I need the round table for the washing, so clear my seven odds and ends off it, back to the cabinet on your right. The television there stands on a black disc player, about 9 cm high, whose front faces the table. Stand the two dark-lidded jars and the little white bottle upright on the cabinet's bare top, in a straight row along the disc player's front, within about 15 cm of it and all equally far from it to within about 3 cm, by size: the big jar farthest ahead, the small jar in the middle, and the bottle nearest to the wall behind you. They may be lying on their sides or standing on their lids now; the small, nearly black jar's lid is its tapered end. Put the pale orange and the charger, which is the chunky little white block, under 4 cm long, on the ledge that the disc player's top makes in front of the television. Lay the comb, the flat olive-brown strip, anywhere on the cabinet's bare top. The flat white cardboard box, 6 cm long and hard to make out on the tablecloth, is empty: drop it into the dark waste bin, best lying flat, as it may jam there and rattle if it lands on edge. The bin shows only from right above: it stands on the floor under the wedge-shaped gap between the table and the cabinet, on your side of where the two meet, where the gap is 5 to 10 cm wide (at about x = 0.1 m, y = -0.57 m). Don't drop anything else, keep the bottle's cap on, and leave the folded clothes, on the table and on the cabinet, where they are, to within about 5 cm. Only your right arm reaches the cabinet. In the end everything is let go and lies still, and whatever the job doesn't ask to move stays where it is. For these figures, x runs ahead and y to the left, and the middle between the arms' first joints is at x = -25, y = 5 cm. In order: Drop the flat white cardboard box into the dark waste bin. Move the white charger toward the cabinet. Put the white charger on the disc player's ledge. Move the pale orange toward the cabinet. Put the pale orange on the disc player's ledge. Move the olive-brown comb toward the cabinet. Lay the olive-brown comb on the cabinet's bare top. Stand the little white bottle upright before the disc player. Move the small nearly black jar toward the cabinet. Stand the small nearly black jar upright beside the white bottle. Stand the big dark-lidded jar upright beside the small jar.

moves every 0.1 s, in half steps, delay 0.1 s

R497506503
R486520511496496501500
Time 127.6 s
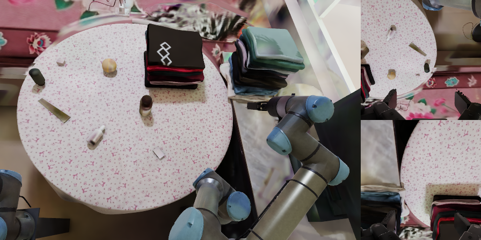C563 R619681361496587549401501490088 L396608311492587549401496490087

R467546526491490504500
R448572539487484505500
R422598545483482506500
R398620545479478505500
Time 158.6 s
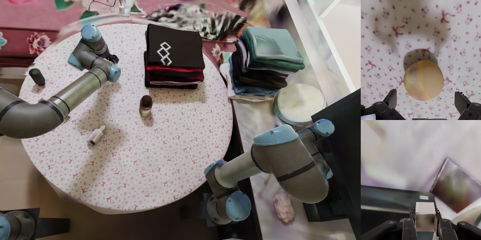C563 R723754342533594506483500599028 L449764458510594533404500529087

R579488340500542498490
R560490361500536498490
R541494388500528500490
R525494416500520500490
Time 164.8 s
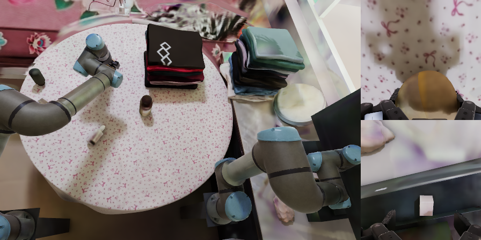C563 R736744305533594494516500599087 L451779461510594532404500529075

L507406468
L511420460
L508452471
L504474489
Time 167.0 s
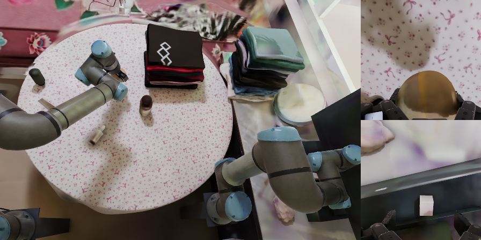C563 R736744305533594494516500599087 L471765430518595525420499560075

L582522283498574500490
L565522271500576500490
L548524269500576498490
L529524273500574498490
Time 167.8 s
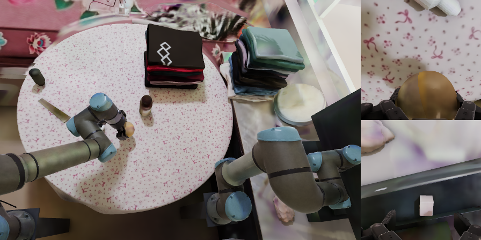C563 R736744305533594494516500599087 L486773353532595501496501600075

L481514392501534498490
L486508433500522498490
L495504470500510500490
L498502492
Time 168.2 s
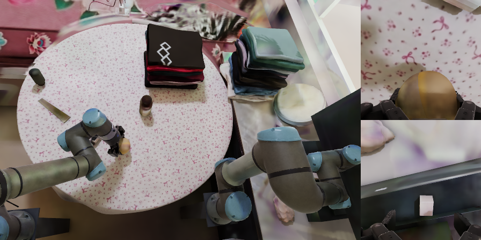C563 R736744305533594494516500599087 L484775335533594495515500599075

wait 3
L500508500498498500490
L500514500
L500520500
L498520500
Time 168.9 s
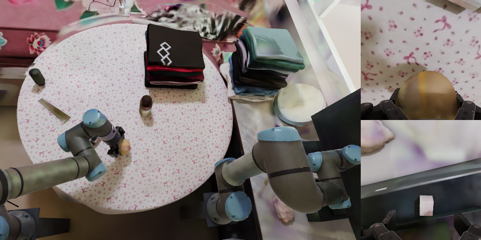C563 R736744305533594494516500599087 L484776334533594494516500599075

L498522499
L498522499
L498518500
L498512500
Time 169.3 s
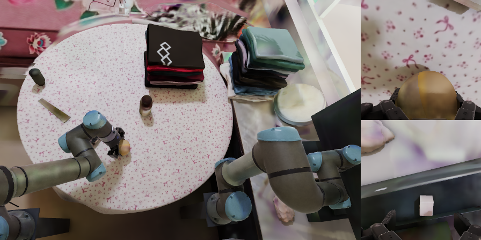C563 R736744305533594494516500599087 L484780334533594495516500599075

L500508500500500500514
L500506500500500500512
L498506500500500500512
L498504499498500500509
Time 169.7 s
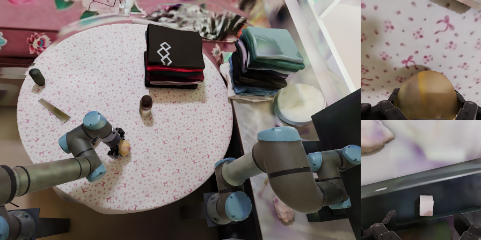C563 R736744305533594494516500599087 L484781334534594495516500599077

L498476499
L498448500
L500406502
L501390504
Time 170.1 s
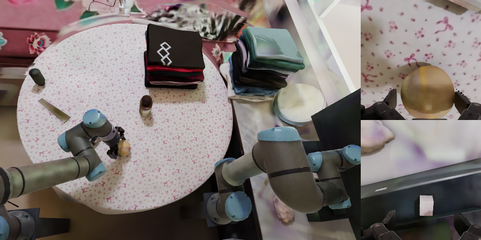C563 R736744305533594494516500599087 L483775334533594494516501599086

L488378511
L476378522
L462394532
L461410536
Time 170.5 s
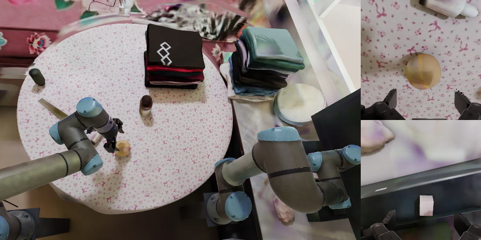C563 R736744305533594494516500599087 L481757336533594494516501599086

L473450523
L488476511
hold
hold
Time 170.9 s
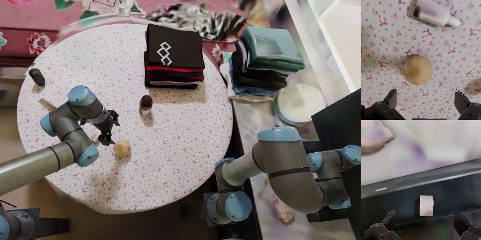C563 R736744305533594494516500599087 L476746340533594494516501599086

hold
L493502506
L477510524505504503500
L452524550510508506500
L423540576512512509500
L397550594513514513500
L372558604514518517500
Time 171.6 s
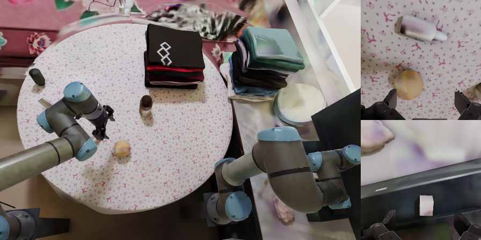C563 R736744305533594494516500599087 L467751349530595497521496598086

L353564607513520520500
L333570603511522520500
L321570594509524520500
L314570581506526523500
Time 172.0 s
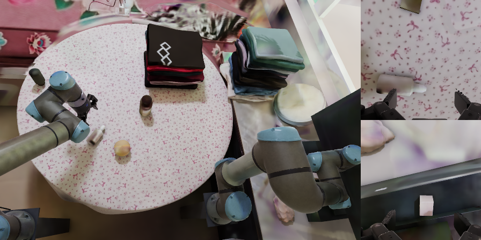C563 R736744305533594494516500599087 L444760366520598502532492594086

L316564566503526522500
L325562550499524521500
L340554536498520517500
L364546524497518513500
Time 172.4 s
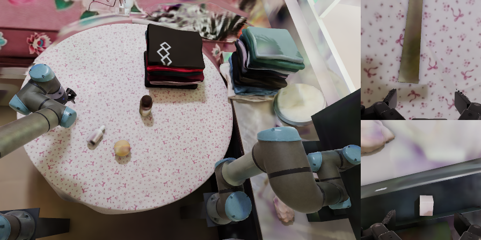C563 R736744305533594494516500599087 L408773379506600502549495587086

L395534515496514511500
L434522507497508507500
L472510503
L492504500
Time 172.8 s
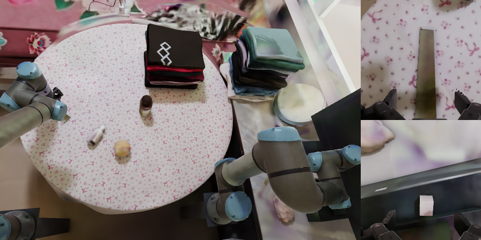C563 R736744305533594494516500599087 L391778382500600500556500583086

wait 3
R499500506
R493500524500494500500
R485502551500486500500
R475504578500476500500
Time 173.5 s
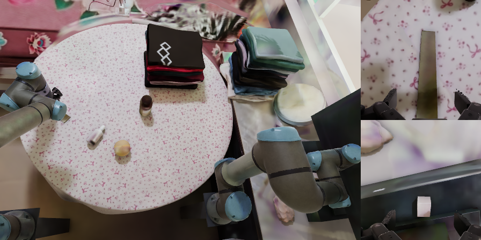C563 R735744308533594495514500599087 L390779381500600500556500583086

R463506605499470502500
R448508629499464502500
R431510650499458502500
R411512665499450502500
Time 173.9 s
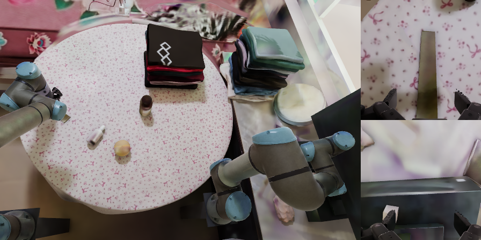C563 R728745327533595501495501600087 L390779382500600500556500583086

R389512676499446502500
R365512684497440505500
R338514686497436505500
R313514682497432505500
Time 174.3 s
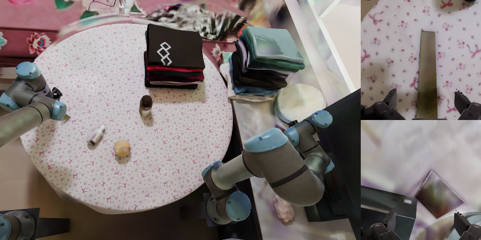C563 R707747359529595510461502592087 L390779382500600500556500583086

R286516672497430503500
R260518657497428503500
R237518638497424503500
R219520614497422503500
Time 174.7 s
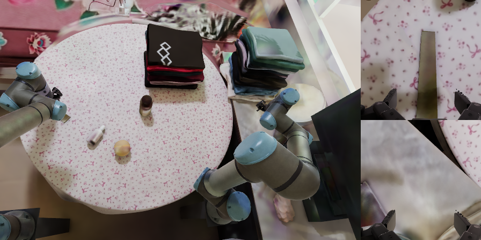C563 R674750386521596518430502571087 L390779382500600500556500583086

R204518586496422501500
R191520557496422501500
R301512526498450500500
R298512507496450501500
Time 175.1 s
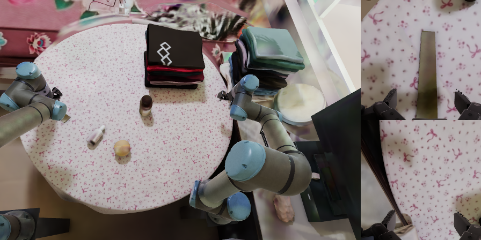C563 R615754404508597523403503525087 L390779382500600500556500583086

R277514487496444501500
R295512487496450501500
R305514466498452500500
R290512445498448500500
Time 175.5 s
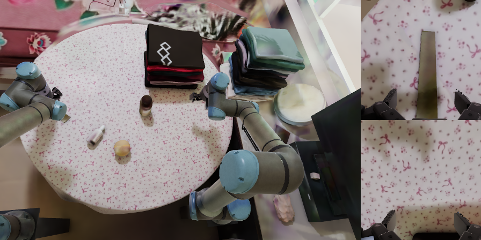C563 R580756402501597522400502495087 L390779382500600500556500583086

R214520403496426501500
R236518383496430501500
R259518366496432499500
R283518356498438499500
